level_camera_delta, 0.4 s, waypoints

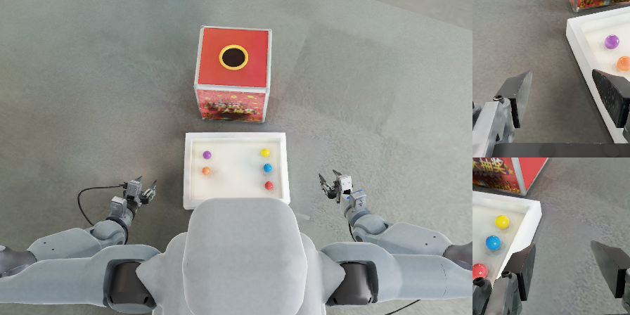R 334 1248 362, -23 58 78, 96 0 29, 54. L -329 1259 342, 21 60 77, 97 -1 -25, 55. Camera 1490, 0 95 32, 100 0 0

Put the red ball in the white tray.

R501502497499500500501 L500500500
